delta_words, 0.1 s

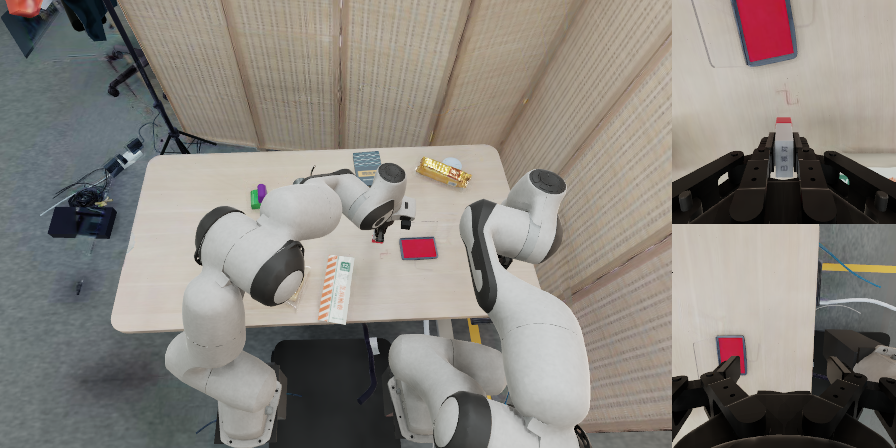R 399 944 435, -2 100 0, 3 0 -100, 85. L 138 1116 577, 0 100 -1, -14 -1 -99, 15. Camera 1245, 0 88 48, 100 0 0

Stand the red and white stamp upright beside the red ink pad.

R right 0 L right 18 down 34 away 4 tipaway 0 close 15
